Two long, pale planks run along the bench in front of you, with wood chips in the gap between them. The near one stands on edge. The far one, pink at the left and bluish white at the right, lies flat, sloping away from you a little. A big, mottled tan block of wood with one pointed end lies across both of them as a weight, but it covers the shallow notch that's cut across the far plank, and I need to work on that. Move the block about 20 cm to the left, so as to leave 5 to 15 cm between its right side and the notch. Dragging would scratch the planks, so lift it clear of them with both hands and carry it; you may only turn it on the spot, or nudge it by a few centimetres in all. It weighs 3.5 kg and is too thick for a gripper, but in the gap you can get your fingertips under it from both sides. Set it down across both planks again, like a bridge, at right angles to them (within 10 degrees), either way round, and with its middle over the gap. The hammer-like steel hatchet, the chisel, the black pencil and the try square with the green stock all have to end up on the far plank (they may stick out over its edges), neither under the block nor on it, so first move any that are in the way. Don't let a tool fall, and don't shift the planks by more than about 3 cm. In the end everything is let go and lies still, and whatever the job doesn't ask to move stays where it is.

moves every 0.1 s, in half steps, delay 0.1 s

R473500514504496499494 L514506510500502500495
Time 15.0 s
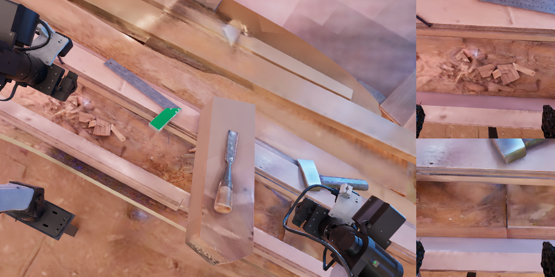C562 R609660277523587544591498458094 L446659352519588544592501460094

R446498527507492497494 L527512522498502501495
R425498539511492496500 L540518532
R419488535518494496494 L545522541499502498500
R423482529520498497494 L542518544
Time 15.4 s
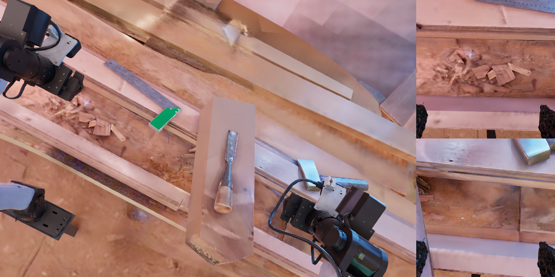C562 R597662283517586547594499466086 L452662354521589540590499457090

R428482525521500499500 L540516543504498499500
R429484522520500501494 L553522544502500499500
R430486518520500503494 L566530544500502500500
R431486515521500505500 L576532544502502499500
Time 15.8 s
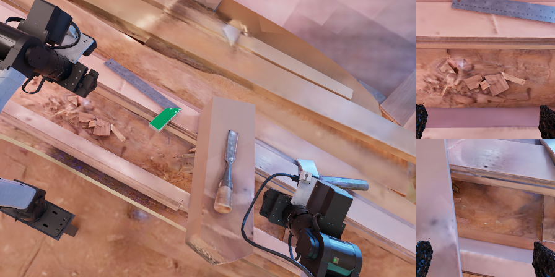C562 R583662287513583554596503473078 L460666359522589539589498454090

R451484512519502504500 L561522537504500499500
R452482508519502506493 L560522533503498497492
R445484506519502506493 L564524529503498497492
R429486503520498507500 L577532529501500497495
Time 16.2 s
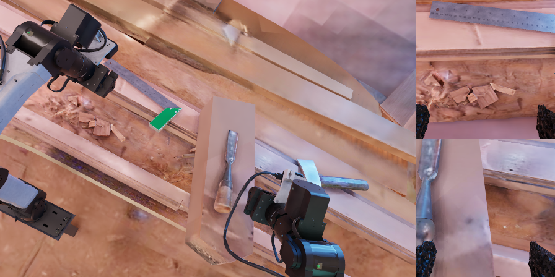C562 R572662288507581559597507477072 L471670363524590537587497451082

R446484503520500507500 L565526525
R469492509513506506500 L564526523504500499500
R482504515505508502500 L567526519506500498500
R477514519501506502500 L581530516505502496500
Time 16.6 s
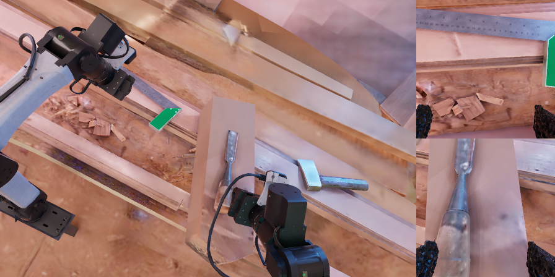C562 R564662288503578562597512481072 L481675364526590535585496448082

R481516518 L566528516
R483524522497504499500 L565534514501498497492
R481524522497502499500 L567536509502498499492
R475526524496500500500 L579540504502500499500
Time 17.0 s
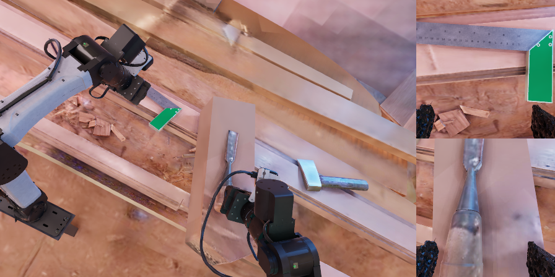C562 R560666290501580559597512481072 L492680364528590533584494445074

R480520520 L566534505
R490512514 L563534504502498499500
R497502510 L566532501503498497500
R501498508503504497500 L577538494
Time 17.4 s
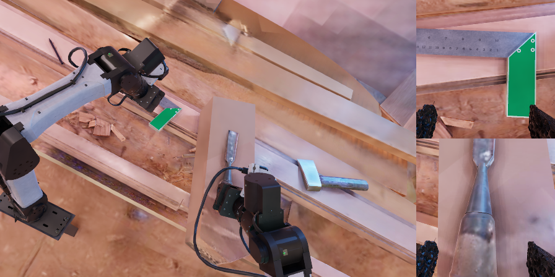C562 R557669292500582557598512482072 L503687362529591531582493443074

R502498506 L565532497503500497500
R502498506 L551540500501498502494
R502498506 L538542505500496504494
R502498506 L534546504500496504500
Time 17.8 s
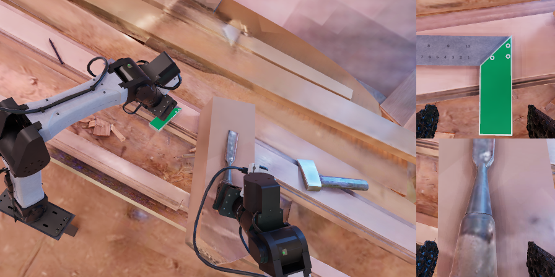C562 R557669292501582557598512482072 L511693360529591529581493441069

R502498506 L533540502
R502498506 L529530504501498502500
R502498506 L521528505
L517530504500496504500
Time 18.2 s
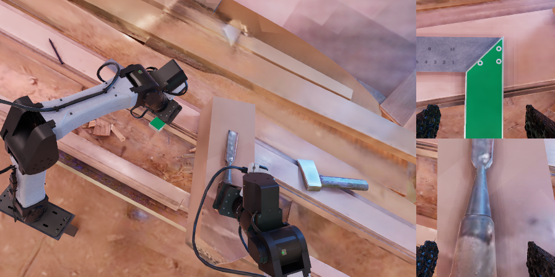C562 R557668292502582558598511481072 L515698359528592527580493441069

L515524505
L512514504
L508510505
R499490496503500503500 L501502504
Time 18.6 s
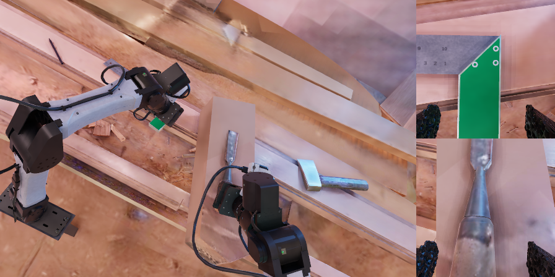C562 R558668293502582558598511481072 L517699359528592526581493441069

R501480491504500505500 L496496501501498502500
R501480491504498505500 L496496501
R501480491 L496496501
R499480492 L496496501
R498480490504498505500 L496496501
R498480490504498505500 L496496501
R499480492 L496496501
R501480491 L496496501
R501480491 L496496501
R499480492
R498480490504498505500
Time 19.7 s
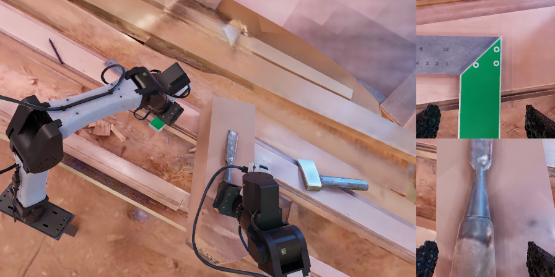C562 R558668293502582558597511481072 L516699359527592527581493442069

R498480490503498503500
R499480492
R501480491
R501480491
R501480491
R501480491
R501480491
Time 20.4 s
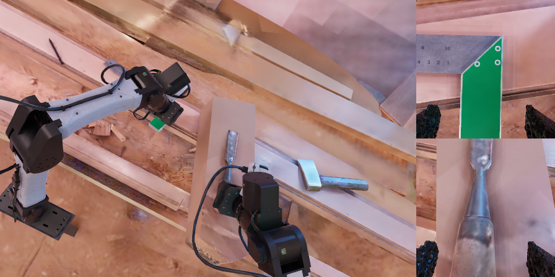C562 R558668293502581558597511481072 L516699359527593527581493442069

R500484489
R498490488
R498496488
R498498490
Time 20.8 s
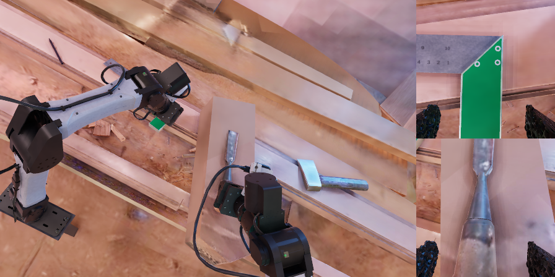C562 R558666293502580560597512481072 L516699359527593527581493442069

R501500491
R499500492
R498500490
R496500491
R494522502490498502500 L503522501497500503500
R493540511483498500500 L503538501494500507500
R492554518478498498500 L503550501493500509500
R491560521475498497500 L503552501491500510500
R493554515478498498500 L503542501494500507500
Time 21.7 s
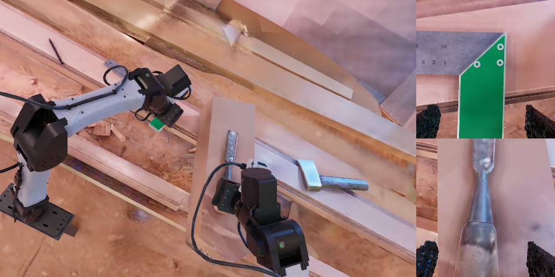C562 R557671295503584554598509480072 L516704359523594524581495442069

R495544510482498498500 L500532500496500506500
R496534506487498499500 L502522499
R495532504487498501500 L500522500497500503500
R497532503487498501500 L500524500
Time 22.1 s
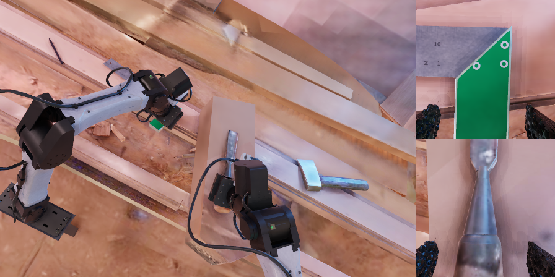C562 R556675297504587550598507480072 L516707359522595523581495442069

R497532503487498501500 L500524500497500503500
R497528503489498500500 L500522500
R498524501489500500500 L500520500
R499516498494500500500 L502510499
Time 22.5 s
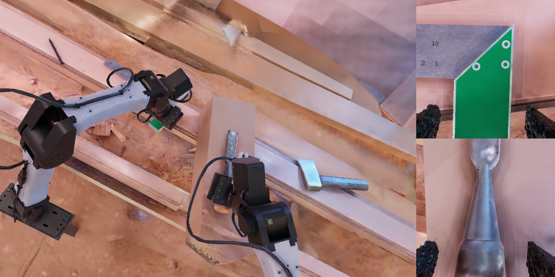C562 R556676297504588548598507480072 L516708359521595522581496442069

R500508496 L502500499500500500500
R500508496
R500508496
R500508496
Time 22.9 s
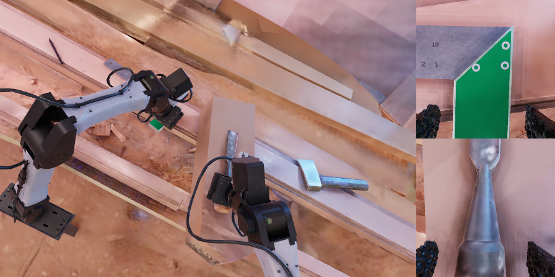C562 R556676297504588548598507480072 L516707359521595522582495442069

R500508496
R500508496
R500508496
R499508496
R499506498
R499506498
hold
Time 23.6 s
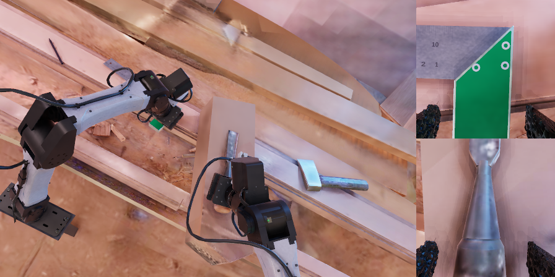C562 R556677297504588546598506480072 L516707359521595522582495442069

hold
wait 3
R500502500500500500474 L500502500500500500479
R500502500500500500474 L500502500500500500479
R500502500500500500486 L500502500500500500488
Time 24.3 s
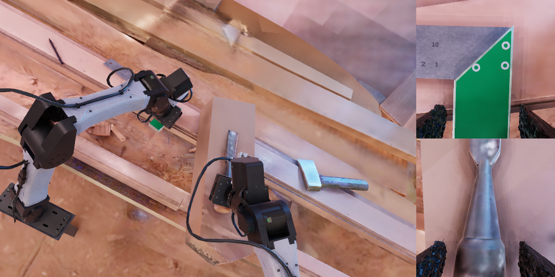C562 R556677297504589546598506480047 L516707359521595522582495442049

hold
hold
hold
R500504500500500500460 L500502500500500500460
R500502500500500500460 L500502500500500500460
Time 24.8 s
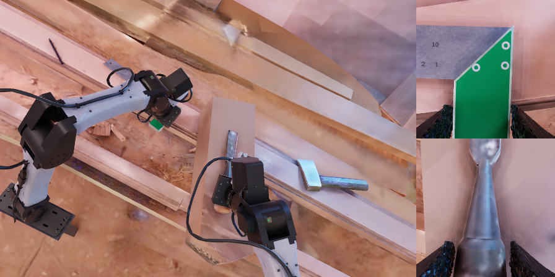C562 R556677297503589546598507480038 L516707359521595523582496442041

R502502499500500500462 L500502500500500500460
R502504499500500500462 L500502500500500500460
R502504499500500500462 L500502500500500500460
hold
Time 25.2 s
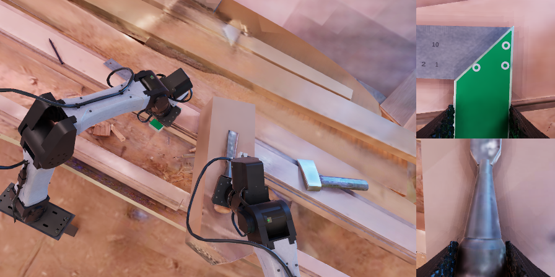C562 R556677297503589546598507480038 L516707359521595523582496442041

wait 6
R500488506502500499490 L503484503501500497490
R500472511504500500490 L507464506504500494490
R514446514504504500490 L497448514
R527420515504508499490 L490432523503498497490
R543422522507518497490 L476430537503492497490
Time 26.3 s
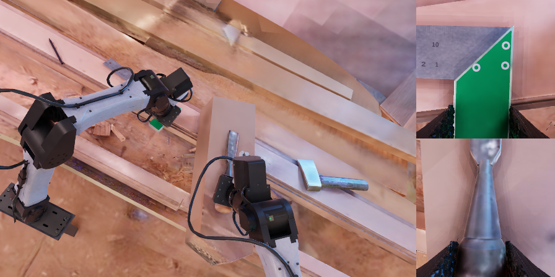C562 R558675297504590543597507477038 L516705359521595522582496442041

R547432529511522496490 L460440552504486499490
R551450532513526495490 L440468557501478502490
R557460536511530494490 L433484560500474506490
R571460546515536494490 L440488557502474506490
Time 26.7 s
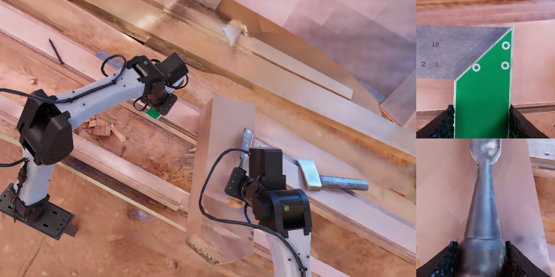C562 R565671299508591541594507467038 L509701367518595524587496451041

R583458554519542493490 L447482557505476502490
R577456552521538492490 L459474545508480499490
R580458553522540490490 L463474548510482498490
R584458554524542489490 L464478552510482498490
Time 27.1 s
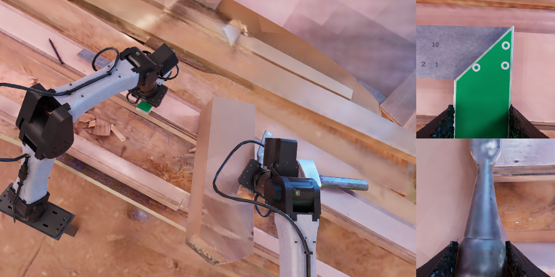C562 R575672303515592537586506450038 L502703373513596524592497460041

R579456551524538489490 L468480551510484498490
R588454552525540488490 L472496545510488498490
R593452553527542488490 L479508536510492498490
R590452551527540486490 L487512528510494498490
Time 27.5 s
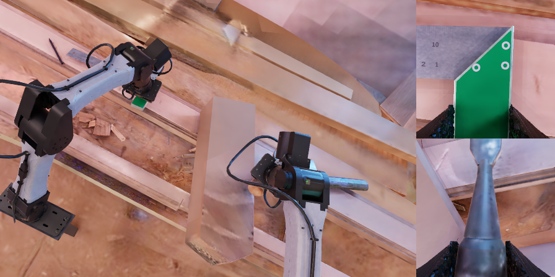C562 R587673306522592533576506435038 L498705377511596525594498466041

R598454551528542483490 L490516523510496498490
R601456547528542483490 L492510524510498498490
R600454544528540483490 L495506526511498496490
R605454540525542482490 L491510516507498497490
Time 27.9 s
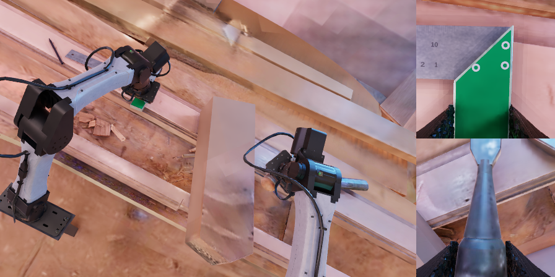C562 R599675308529591529562506422038 L498709378511596526594498467041

R608454536525542480490 L487516511504498500490
R604456531525540480490 L486522508
R607460524522542479490 L486522508
R610460518522542479490 L486522508
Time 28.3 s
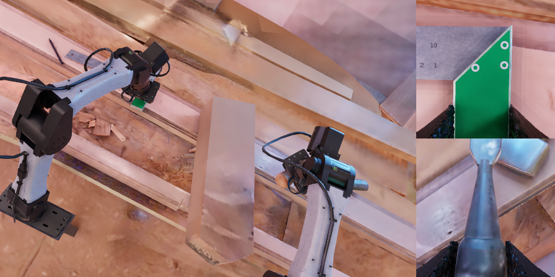C562 R612676308534591524546506412038 L498709379512595528594498467041

R610458518521540477490 L486522508
R612460513519542476490 L491514504499500503490
R612460509519542476490 L494506500498500501490
R612460507519542476490 L497498499500502500490
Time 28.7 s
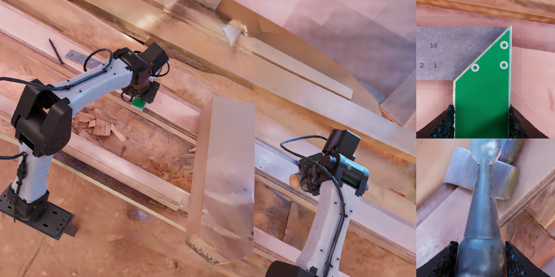C562 R625678307540590518529507405038 L498709379512595528594498467041

R613464498516542475490
R615464493515542473490
R615464488515542473490
R614464485515542473490
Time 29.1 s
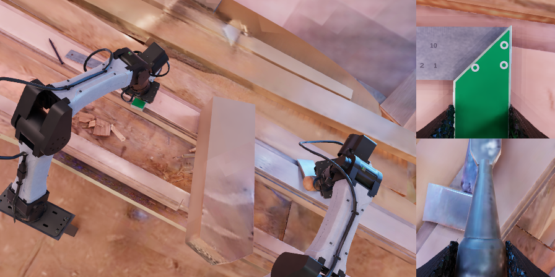C562 R639681303543590511510507401038 L498709379512595528594498467041

R615464482515542471490
R614464478513542472490
R588460490511532472490
R588464488508530471490
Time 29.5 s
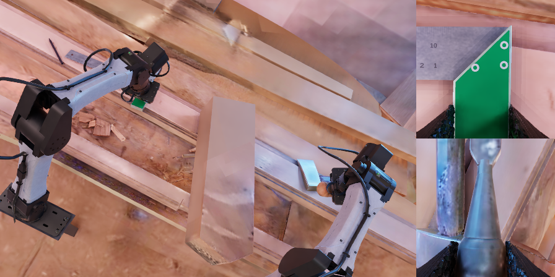C562 R652683297546589504492509401038 L498709379512595528594498467041

R589468481506532472490
R603474474506536472490
R592472478506530472490
R590484479502530471490
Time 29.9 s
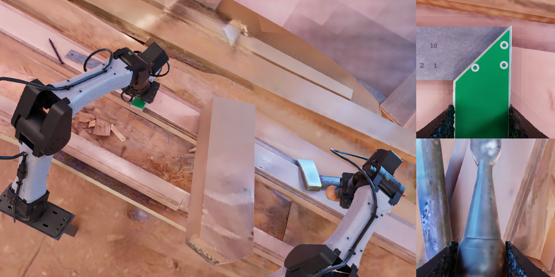C562 R661687293547588498479509403038 L498709379512595528594498467041

R586494485498526473490
R575490495499522475490
R570506510495514476490
R563510515493512477490
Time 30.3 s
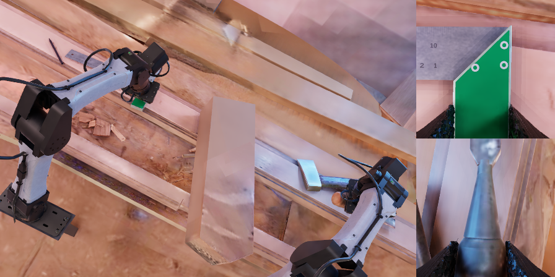C562 R667693290546589492472505404038 L498709379512595528594498466041

R557498515493508477490
R550498513493508477490
R543494507493506477490
R536502506493506481490
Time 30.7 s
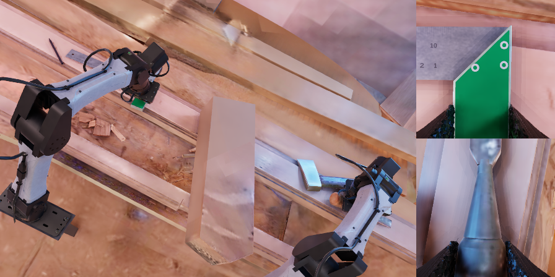C562 R670699291546588488471503404038 L498709379513595528594497466041

R532502505494506483490
R524508502492504486490
R516510498493504488490
R512514498492504490490
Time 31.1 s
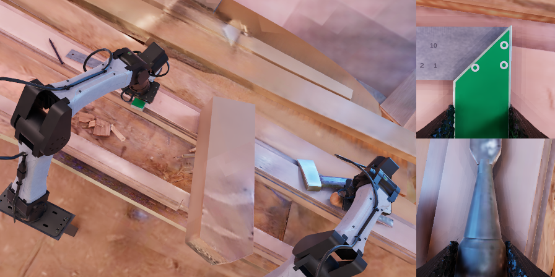C562 R672701292549586487470503405038 L498709379513595528594497466041

R507512495493502494490
R500510500494502496490
R495508504495500498490
R492506507496498500490
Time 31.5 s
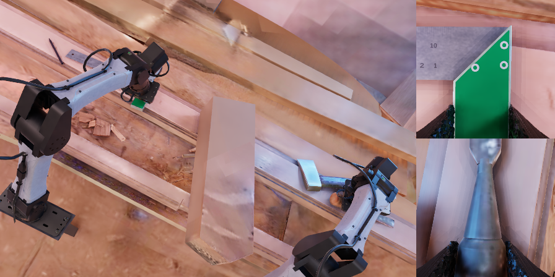C562 R673701292549586487470503405038 L498709379513595528594497466041

R494506507
R497508503
R497506503
R497506503
R497506503
R497506503
R497506503
R497506503
R497506503
R497506503
R497506503
R497506503
R497506503
R497506503
R497506503
R497506503
R496506501
R498506501
R498506501
